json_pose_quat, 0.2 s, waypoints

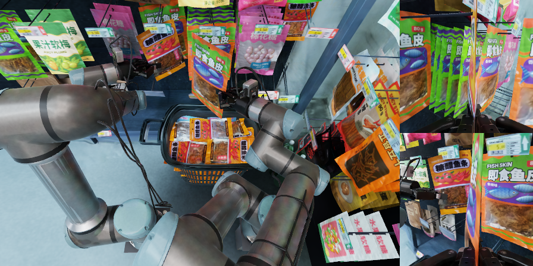R 416 -59 578, 74 60 -31, 61 -79 -6, 3. L 574 182 569, 50 -84 -21, -84 -53 12, 3. Camera -154 24 1172, 55 -1 -84, -2 -100 0
{"right": {"position": [0.416, -0.059, 0.578], "rotation": [0.216, -0.771, -0.246, -0.546], "gripper": 0.003}, "left": {"position": [0.574, 0.182, 0.569], "rotation": [0.345, 0.698, -0.343, 0.525], "gripper": 0.003}}

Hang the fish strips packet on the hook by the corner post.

{"right": {"position": [0.416, -0.059, 0.577], "gripper": 0.000}, "left": {"position": [0.555, 0.183, 0.575], "rotation": [0.345, 0.697, -0.345, 0.526], "gripper": 0.000}}
